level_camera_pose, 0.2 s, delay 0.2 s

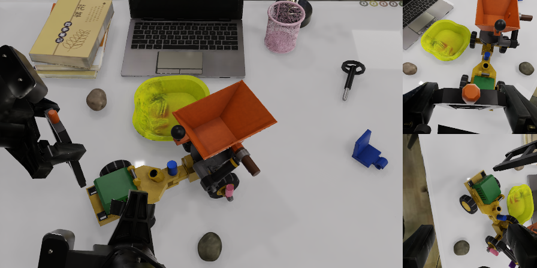R -102 515 174, -28 80 53, 14 -51 85, 78. L -198 474 329, 54 74 41, 57 4 -82, 66. Camera 726, 0 83 56, 100 0 0
R474629294472580553514449585078 L451619332554574541557504418066

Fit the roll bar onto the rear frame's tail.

R475633294479580556515446583078 L453622328561572534549500413025
